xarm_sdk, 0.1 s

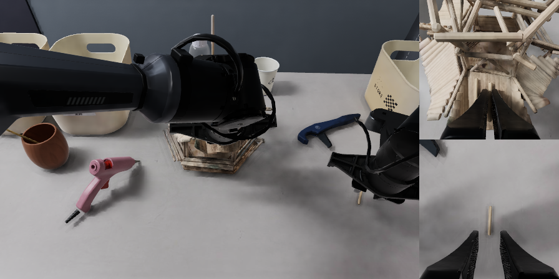R 276 -285 52, 34 -17 -93, -45 -89 0, 25. L 347 -17 117, 60 6 -80, 10 -100 0, 3. Camera -18 -2 463, 71 0 -71, 2 -100 1
right.set_servo_cartesian([275.6, -285.1, 51.8, 179.9, -22.2, -27.0])
right.set_gripper_position(217)
left.set_servo_cartesian([347.5, -16.7, 117.5, -179.9, -36.9, 5.6])
left.set_gripper_position(24)

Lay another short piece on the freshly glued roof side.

right.set_servo_cartesian([278.7, -286.9, 43.0, 179.9, -22.2, -27.4])
right.set_gripper_position(224)
left.set_servo_cartesian([347.5, -16.7, 117.5, -179.9, -36.8, 5.6])
left.set_gripper_position(125)
